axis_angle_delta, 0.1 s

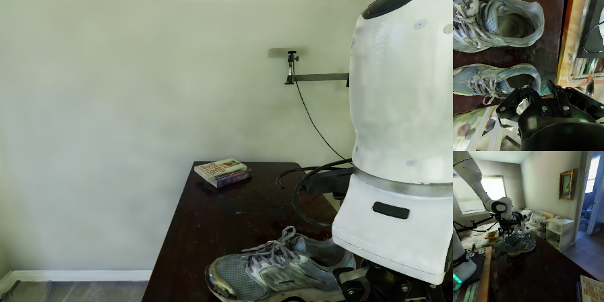R 288 205 106, -22 0 -98, -98 -1 22, 46. Camera 483 389 384, 6 -94 -33, -100 -7 1

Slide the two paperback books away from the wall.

position: 2.2 -2.5 5.6; rotation: -0.03 -0.12 -0.99 14.8; gripper: 4.7
